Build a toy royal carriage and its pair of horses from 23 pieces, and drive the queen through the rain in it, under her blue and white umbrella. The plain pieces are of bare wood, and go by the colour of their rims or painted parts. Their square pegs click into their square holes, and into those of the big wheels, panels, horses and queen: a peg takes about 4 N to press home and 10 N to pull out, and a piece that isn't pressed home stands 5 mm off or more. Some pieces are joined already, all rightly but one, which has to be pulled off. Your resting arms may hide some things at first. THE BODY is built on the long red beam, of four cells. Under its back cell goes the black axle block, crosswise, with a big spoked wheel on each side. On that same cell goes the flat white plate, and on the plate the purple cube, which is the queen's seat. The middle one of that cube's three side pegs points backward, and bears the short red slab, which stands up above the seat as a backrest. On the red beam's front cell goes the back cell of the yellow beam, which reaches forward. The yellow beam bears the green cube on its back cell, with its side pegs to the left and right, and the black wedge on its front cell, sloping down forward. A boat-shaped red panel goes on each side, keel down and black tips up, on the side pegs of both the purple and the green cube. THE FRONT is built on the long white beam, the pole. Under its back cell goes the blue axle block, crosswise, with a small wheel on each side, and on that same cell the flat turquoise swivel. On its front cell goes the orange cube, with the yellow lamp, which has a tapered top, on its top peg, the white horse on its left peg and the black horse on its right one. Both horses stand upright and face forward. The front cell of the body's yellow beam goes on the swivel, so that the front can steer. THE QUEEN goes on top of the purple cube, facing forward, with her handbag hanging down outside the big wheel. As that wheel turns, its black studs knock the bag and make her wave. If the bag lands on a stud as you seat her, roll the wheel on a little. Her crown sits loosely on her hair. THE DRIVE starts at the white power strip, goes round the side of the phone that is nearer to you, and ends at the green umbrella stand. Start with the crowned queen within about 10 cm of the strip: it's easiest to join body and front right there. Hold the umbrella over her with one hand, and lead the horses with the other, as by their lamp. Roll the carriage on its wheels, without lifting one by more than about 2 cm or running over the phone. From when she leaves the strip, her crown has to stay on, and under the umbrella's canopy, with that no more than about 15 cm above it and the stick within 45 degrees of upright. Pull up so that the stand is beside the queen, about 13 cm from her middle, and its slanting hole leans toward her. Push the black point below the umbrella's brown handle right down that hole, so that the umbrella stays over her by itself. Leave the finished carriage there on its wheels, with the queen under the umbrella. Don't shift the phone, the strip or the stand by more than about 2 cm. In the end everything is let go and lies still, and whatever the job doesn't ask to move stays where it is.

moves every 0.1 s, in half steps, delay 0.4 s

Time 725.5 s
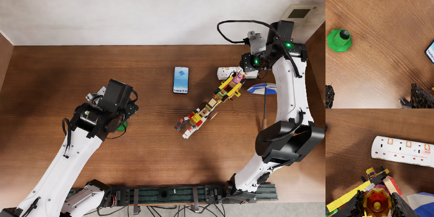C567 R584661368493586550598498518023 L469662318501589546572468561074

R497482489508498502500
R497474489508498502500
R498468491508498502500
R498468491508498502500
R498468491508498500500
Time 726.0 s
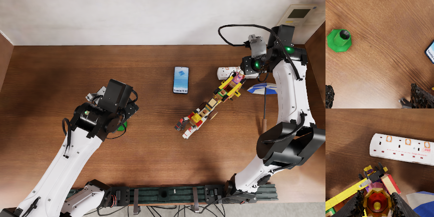C567 R585663367492586550598498518023 L469662318501589546572468561074

R498468493508498500500
R496468493508498502500
R496468493508498502500
R496468493508498502500
R496468493508498502500
R496468493508498502500
R498468493508498502500
R498472493508500500500
R499480496
R499490496
R499496498
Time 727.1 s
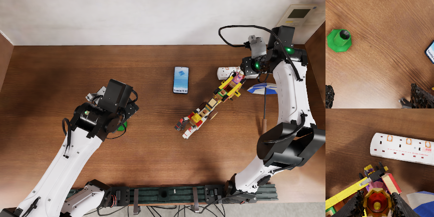C567 R585663367492586551598498519023 L469662318501589546572468561074

hold
hold
hold
hold
hold
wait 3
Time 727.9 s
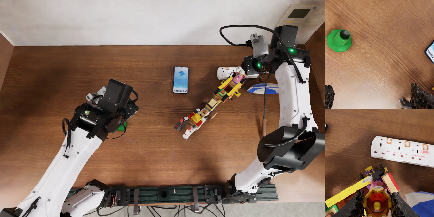C567 R585660366492585553598498519023 L469662318501589546572468561074

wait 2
R500506500
R498512499
R499516498
R499516498
R498514499498498501500
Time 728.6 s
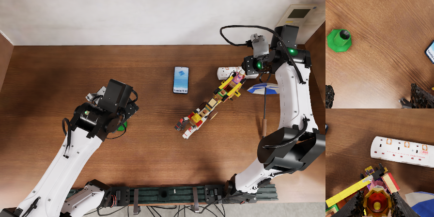C567 R585660366492584553598497519023 L469662318501589546572468561074

R498508499
R498504499
R500504500
R500504500
R500504500
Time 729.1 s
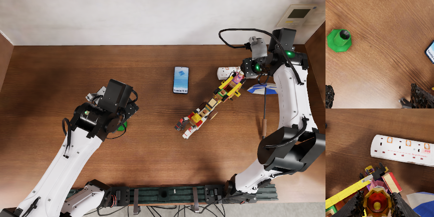C567 R585662366492584553598498519023 L469662318501589546572468561074

R500504500
R500504500
R500504500
R500504500
R502504501
R502504501
hold
hold
R504502501501502498500
R506500502
R506502500
R506502502
R506502502
R506502502
R506502502
R506502502
R504502501
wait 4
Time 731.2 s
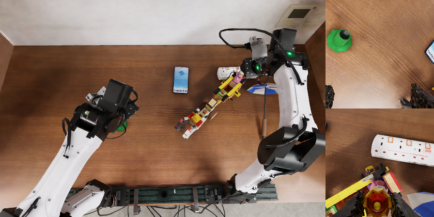C567 R585662366491584553598498519023 L469662318501589546572468561074

R502502499
hold
hold
hold
hold
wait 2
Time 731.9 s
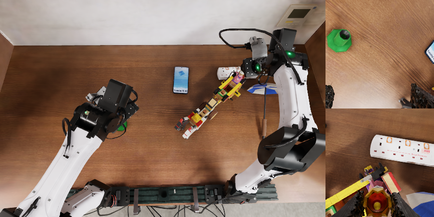C567 R585663366492584553598498519023 L469662318501589546572468561074

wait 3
R500506500
R499512502496500501500
R499514504
R500516506
R500520506496500501500
R500524506494500500500
R500528506493500502500
R500528508493500502500
R500526508493500502500
R500524506
R500520506
R498518506
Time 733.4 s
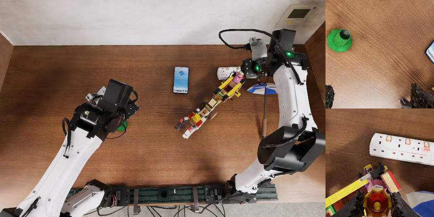C567 R585664366492585553598498518023 L469662318501589546572468561074

R498518506
R500518506
R498518506
R498518506
R498518506
R500518506
R500518506
R498514506
R499508504
R499508504
R499508504
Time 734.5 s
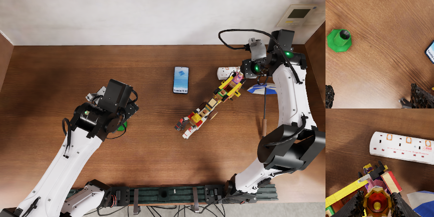C567 R585665366492585551598498519023 L469662318501589546572468561074

R499508504
R499508504
R499508504
R499508504
R499508504
R499508504
R499508504
R499506504
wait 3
R499500502500500500533
R500500500500500500533
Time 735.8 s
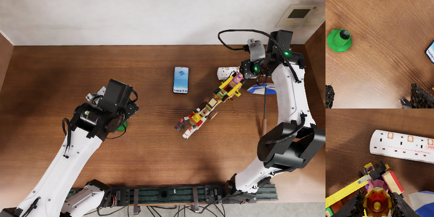C567 R585667366492586550598499519023 L469662318501589546572468561074

R500496500500500500516
R501492498
R500492500
R501490502
R501490502
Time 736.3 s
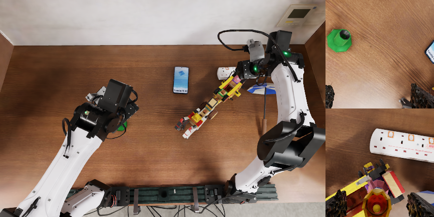C567 R585668366491587549598499519055 L469662318501589546572468561074

R501490502
R501488502
R501488502
R501488502
R501488502
R501488502
R501488502
R500490500
R500492500
R500494500
R500492500
R500494500
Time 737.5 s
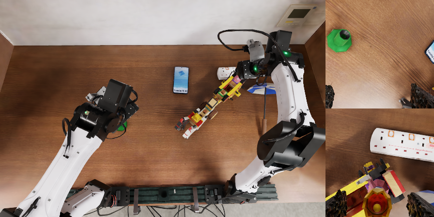C567 R585668366491587549598499519055 L469662318501589546572468561074

R500492500
R500494500
R500494500
R500494500
R500494500
R500494500
R502472486504500499495 L526496505500500500461
R505450474509500498495 L550494508500500500461
R523448457505504497495 L574486518498500499482
R539446445501508496500 L581482524
R547458441495508494500 L583478529499496498500
R551486446492508493500 L582482526
R555504447490510491500 L585484523499494498500
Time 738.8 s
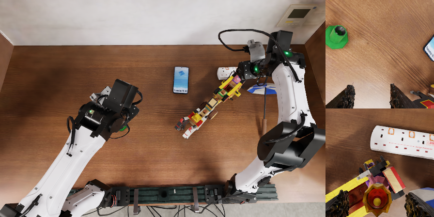C567 R587666364492587548599500517050 L475661318502590544573469560036

R556516444488510490500 L586488519
R553532434484510491500 L589492518499494498500
R550546431481510492500 L590498514
R546552430479510494500 L590502512498496499500
R544552430478508496500 L590508506
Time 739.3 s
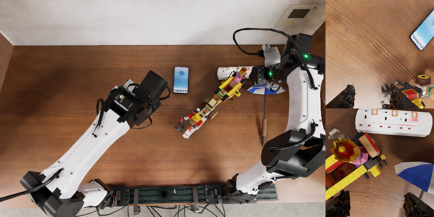C567 R597664355497590543600499509049 L491659322503591542573469561036

R540550428478508496500 L591512504
R538550428478508496500 L588514499
R532554426478508496500 L587520494500496500500
R528554425480508496500 L586524492
R528554425480506496500 L586528490
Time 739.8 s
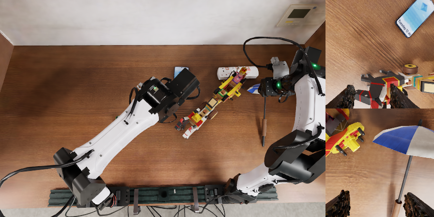C567 R607673344502595532600498500049 L509659324504592540573470562036

R525554428482506497500 L583536487499496502500
R520554433484504497500 L577540487
R514548439486502498500 L565540486
R508534452488500497500 L549532489
R504530464493500496500 L537530494
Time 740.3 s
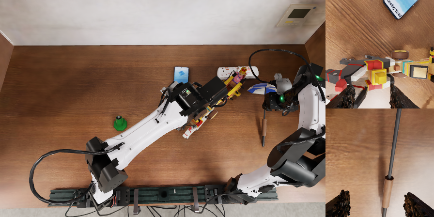C567 R614684331504598517600497492049 L527663322504592539572470562036

R500530471 L527530500
R498530470494500498500 L525532501
R496524470 L523534499499500502500
R497518476 L518536497
R496518478 L515538498
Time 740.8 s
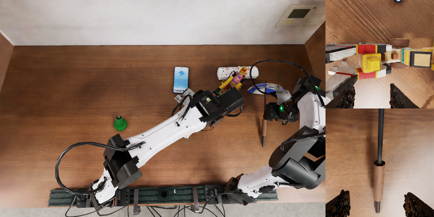C567 R618693323505599510599496489049 L537669319503592538572471563036

R497518482 L513538500
R494520484 L508540500
R494522484 L504544499498502506500
R493518481 L504540499498502508500
R492514483 L502530499498502508500
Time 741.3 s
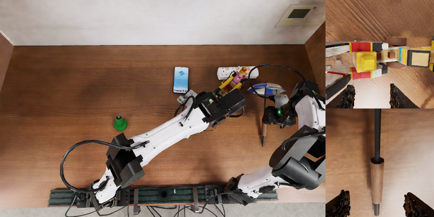C567 R618697321506600508599495488049 L539671320504592539571469564036

R494512484 L502524499498502506500
R494510484 L502524499498502506500
R494510484 L502524499498502506500
R494510484 L502524499498502506500
R494510484 L502524499498502506500
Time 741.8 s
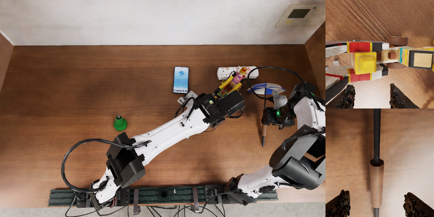C567 R618699321506599509599495488049 L540674320504592539571469564036

R494510484 L502522499498502506500
R494510484 L501518498
R494512484 L501508498
R496506486
R498500493
R499498496
R499498498
R499498498
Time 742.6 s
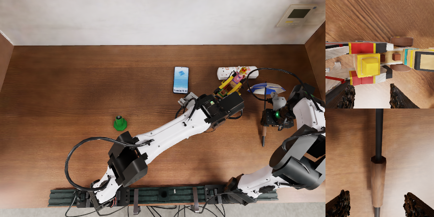C567 R618700320505600507599496489049 L540677320503592538571471564036

R499496498
R499496498
R499496498
R499496498
R501496498
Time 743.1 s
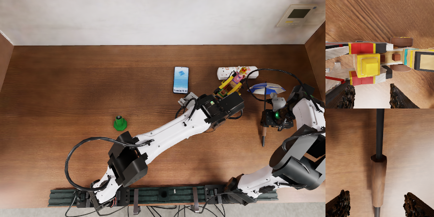C567 R617701319505600507599495489049 L540677320503592538571471564036

R500496500
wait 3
R500516500495500503500 L500516506498498501500
R501530498493500504500 L499530512497498503500
R501538498492500506500 L498534514496498505500
R499546498489502507500 L494532513496498505500
R497546495488502507500 L494522515
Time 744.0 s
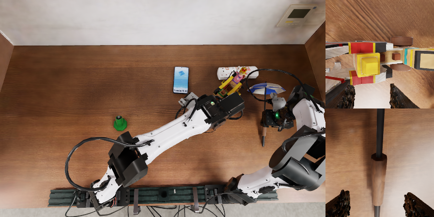C567 R617700319506600507599495489049 L540677320503592539572471563036

R495544494489502507500 L492518514498496501500
R495542494489502507500 L492516514
R495536494490502505500 L492514514
R495536494489502507500 L491514516498496501500
R495536496492502506500 L489514516
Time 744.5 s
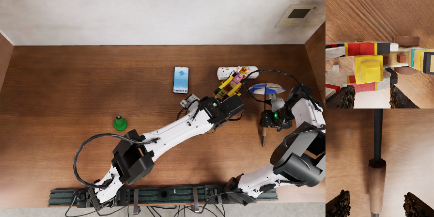C567 R618704320505600505599496489049 L541683321500593537573474563036

R495536496492502506500 L491514516497496503500
R495530496492502506500 L490510512
R493528494492502506500 L493504510
R495524494492502506500 L495492511
R495522496493502504500 L495490511
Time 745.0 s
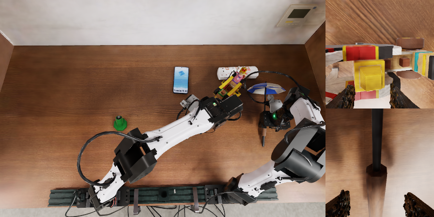C567 R618707320504600503599497489049 L541686322499593537573476564036

R495522496494502505500 L495490511
R495522496494502505500 L495490511
R495522496494502505500 L495490511
R493522496494502505500 L495490511
R493522496494502507500 L495490511
R493520494494502507500 L495490511
R493520494494502507500 L495490511
R493520496492502506500 L495490511
R493520494493502504500 L495490511
R493522494493502504500 L493486508
R493522494493502504500 L493484508
R493522494493502504500 L493484508
R493522496493502504500 L493486508
R491522495492502506500 L495486509
R491522495494502507500 L495488511
R491522495494502507500 L495488511
R491522495494502507500 L493488510
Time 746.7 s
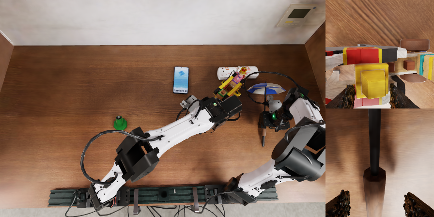C567 R618708319504600502599496489049 L541688322497593536573478564036

R491522495494502505500 L493488508
R491522495494502505500 L493488508
R493518496494502505500 L493488508
R494514498494502505500 L493488510
R494514498494502505500 L493488510
R496512501 L493488508
R496510501 L493488508
R496510501 L493488508
R496510501 L493488508
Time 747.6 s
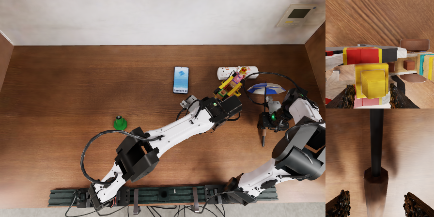C567 R618710319503600501599497489049 L541688322497593536573478564036

R496510501 L493488510
R496510501 L493488508
R496510501 L493488508
R496510501 L493488508
R496510501 L493488508
R497506503 L493488508
R501500504 L493488510
R503496505 L493488508
R503496505 L493488508
R502496507 L493488510
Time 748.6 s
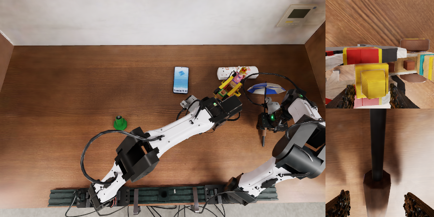C567 R618711318502600499599498489049 L541688322497593536573478564036

R502496507 L493488508
R503496505 L493488508
R503496505 L493488508
R503496505 L493488510
R503496505 L493488510
R502496507 L495488509
R503496505 L496488507
R503496505 L496488507
R503496505 L498488506
R503496505 L498488506
R503496505 L498488506
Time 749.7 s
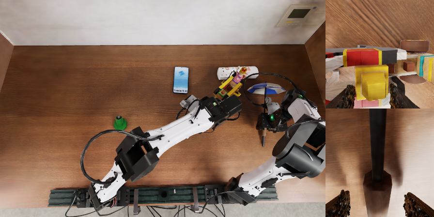C567 R618712318501600498599498488049 L540688322497593536573478565036

R503496505 L498488506
R503496505 L498488506
L498488506
L499488504
L501488504
L501488504
L501488504
L500486506
L498482508502498494500
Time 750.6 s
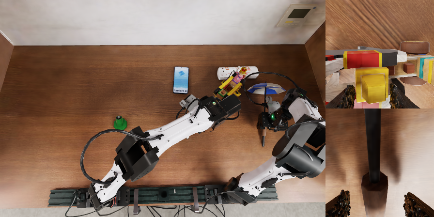C567 R618711319502600499599498488049 L540688323497593536573478565036

L500486508502498494500
L501486502
L502488501
L502488501
L502486499
L502486499
L502488499
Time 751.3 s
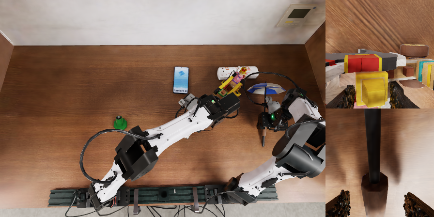C567 R618711319502600499599498488049 L539688324496593535572478566036

L502488501
L502488499
L502488499
L502488499
L502486501
L502488499
L502484501
L501480498
L500480500
L502480501502500494500
L502480501502500494500
L502480501502500494500
L502480501502500494500
L502480501502500494500
L501480498
L501480498
L501480498
L501480498
L501480498
L501480498
L501480498
L501484498
L500490500
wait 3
R500500500500500500460 L500506500
R500502500500500500460 L500510500
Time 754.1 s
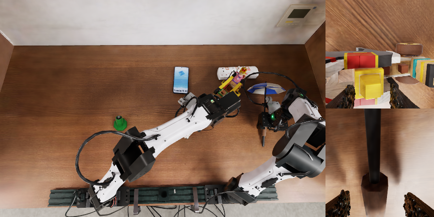C567 R618711319502600499599498488049 L539685323499593536572475565036

R500500500500500500474 L498516499499500504500
R498502499500500500486 L498520499
R500500500500500500486 L498520499
R499500498500500500486 L498518499
L498520499
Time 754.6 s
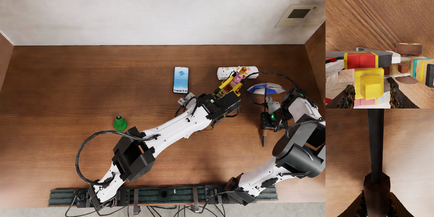C567 R618711319502600499599498488016 L539685323499593536572476565036

R500502500 L498518499
R499500498 L498518499
L498518499
L498520499
L498520499
L498518499
L498516499
L498516499
L498516499
L498516499
L498516499
L498516499
L498516499
L498518499
L498516499
L498516499
L498514499
L498514499
L500514500
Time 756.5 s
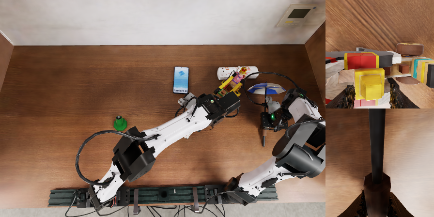C567 R618711319502600499599498488016 L539686323499593536572476565036

L500514500
L498514499
L500514500
L500514500
L500514500
L500514500
L500514500
L498514499
L498514499
L498514499
L500512500
L500512500
L500510500
L500510500
L500510500
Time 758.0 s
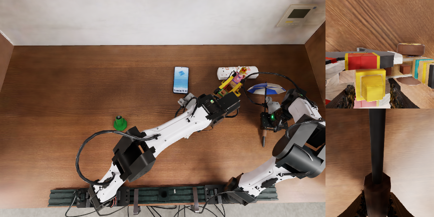C567 R618711318502600499599498488016 L539686323499593536572476565036

L498510499
L498510499
L498510501
L498510501
L498510499
R501476502505500497490 L500510500
R501452502511500493490 L498510499
R511418520520500487490 L498510501
R523390542530498484490 L498510501
R524398559537498480490 L498510501
R526410574545496476490 L500510500
R519422578549496475490 L500510500
R504434570548494479490 L498510499
R491450558543494481490 L498510501
R486456554542494483490 L498510501
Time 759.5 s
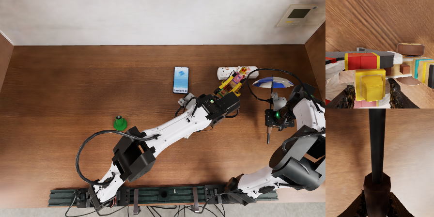C567 R620697322511598513599490487016 L539686323499593536572476565036

R482456553542492485490 L500510500
R479452550544492486490 L500510500
R473452548544492486490 L499510502
R467452547544492486490 L498510501
R462454543545492488490 L499510502
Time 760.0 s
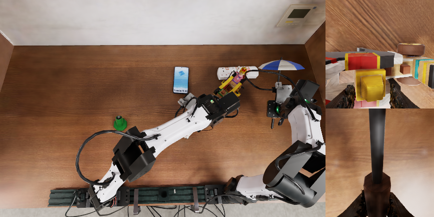C567 R621689333525588541597478487016 L539686323498593536572476565036

R458454538545492488490 L500510500
R446462534543492490490 L500510500
R443468531540492493490 L500510500
R456476522528496496490 L498510501
R468488518517500499490 L498510501
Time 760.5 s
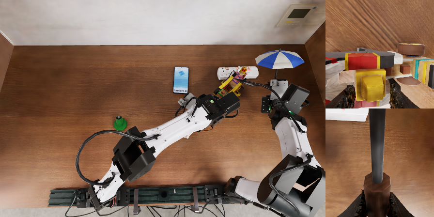C567 R617682342533567566594469484016 L539686323498593536572476565036

R476492518513502498490 L498510501
R480492519513502500490 L500510500
R485498516508504500490 L500510500
R490498514506504500490 L499510502
R491502516504504501490 L498508501
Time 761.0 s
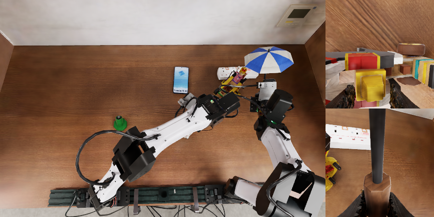C567 R606680347531551580593468484016 L539686323498593536572476565036

R495508517 L499506502
R494510519 L500508500
R494508519 L500506500
R495504515 L499506502
R499502512 L499506502
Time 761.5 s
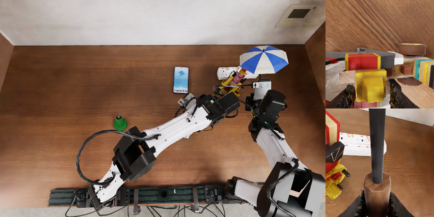C567 R603681349531548582593468483016 L539686323498593536572476565036

R501498511 L499506502
R501498511 L500506500
R501498511 L500506500
R501498511 L499506502
R501498511 L499504502
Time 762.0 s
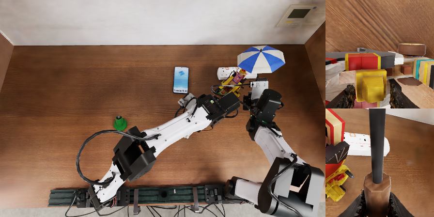C567 R602682350531548582593468483016 L539686323498593536572476565036

R500496508
R500492508
R502490507
R502492507
R502492507
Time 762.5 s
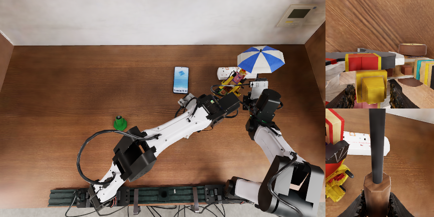C567 R602683350532548582593468483016 L539687323498593536572477566036

R502492507
R503490505
R503490505
R503490505 L500498500500500500464
R501490504 L500498500500500500464
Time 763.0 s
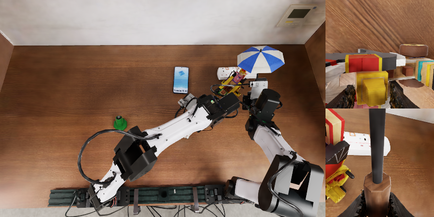C567 R602683350532548582593468482016 L539687323497593536572477566036

R501490504 L501500498498500499482
R503490505 L499500498498500501482
R503490505 L499500498498500501482
R501490504
R501490504
R503490505
R501490504
R501490504
R501490504
R501490504
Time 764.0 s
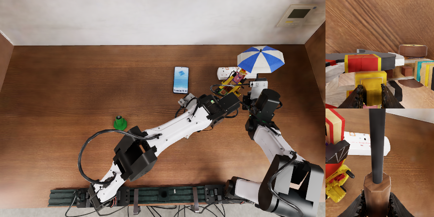C567 R602683350532548582593468482016 L539687324497593536572477565019

R501490504
R501490504
R501490504
R501490504
R501490504
R501490504
R492492498502492501490 L488500497501508498490
R483494489499484504490 L474500496501518498490
R469494476496476507490 L452500492498530501490
R458494467493468508490 L435500493496540505490
R452496459493464510490 L418502497500548508490
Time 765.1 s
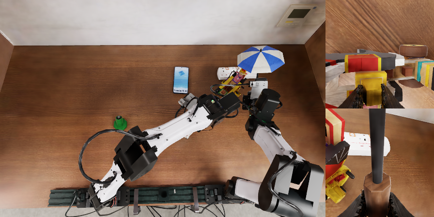C567 R602683351532548582593468482016 L539687324497593536572477565019

R443504452490462512490 L408502502501552511490
R436510450488462511490 L405502503500554513490
R434514447488462511490 L410502507501556511490
R432520447488466511490 L416502509502558509490
R433522445490468514490 L418502509502560509490
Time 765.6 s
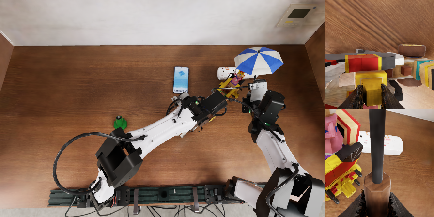C567 R596681346519552583596474495016 L533687324509593536582473551019

R429522446490472514490 L418502515501560511490
R425520444490474514490 L420500518502562509490
R416522446489474516490 L420500522502562507490
R414522445489478517490 L420500524505562506490
R411524447488482519490 L421500529505560506490
